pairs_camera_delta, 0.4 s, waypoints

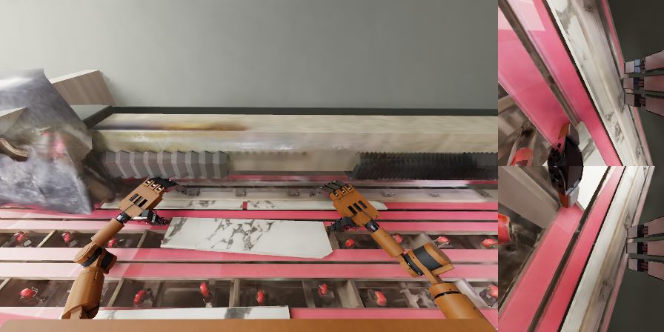R 369 241 795, -11 74 66, -41 57 -71, 114, tips -124 -33 147, -225 -161 109, -203 -194 106, -175 -220 93. L -387 221 812, 9 75 66, -27 -62 74, 115, tips -127 41 142, -208 171 110, -182 201 110, -153 225 98. Base. Camera 716, 1 -77 -63

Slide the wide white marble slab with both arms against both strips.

R: position x=-3 y=-2 z=-1 rotation rx=-0.3 ry=-0.7 rz=+0.0 thumb thumb_x=+0 thumb_y=+0 thumb_z=+0 index index_x=+1 index_y=+0 index_z=+0 middle middle_x=+0 middle_y=+0 middle_z=+0 ring ring_x=+0 ring_y=+0 ring_z=+0 | L: position x=+5 y=-1 z=-1 rotation rx=-0.5 ry=+1.0 rz=-0.4 grip=-1 thumb thumb_x=+1 thumb_y=+0 thumb_z=+0 middle middle_x=+0 middle_y=+0 middle_z=+0 | base forward=+0 left=+0 turn_left=+0.0
